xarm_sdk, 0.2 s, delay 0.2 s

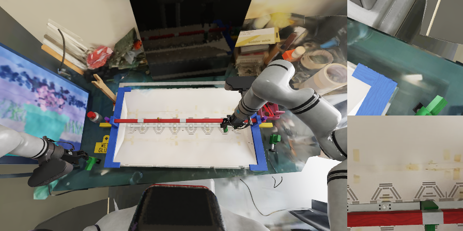R 322 -210 135, -6 0 -100, -1 -100 0, 38. L 173 428 140, -9 3 -100, -46 89 7, 36. Camera 146 -4 750, 35 6 -94, 2 -100 -6
right.set_servo_cartesian([321.9, -210.1, 135.5, -179.9, 3.7, -0.6])
right.set_gripper_position(499)
left.set_servo_cartesian([173.1, 428.5, 139.9, 176.1, -3.7, -152.6])
left.set_gripper_position(468)

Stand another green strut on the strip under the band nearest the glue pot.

right.set_servo_cartesian([270.0, -298.9, 157.1, -180.3, 2.0, -8.2])
right.set_gripper_position(524)
left.set_servo_cartesian([163.2, 432.5, 138.7, 175.1, -1.1, -123.9])
left.set_gripper_position(464)
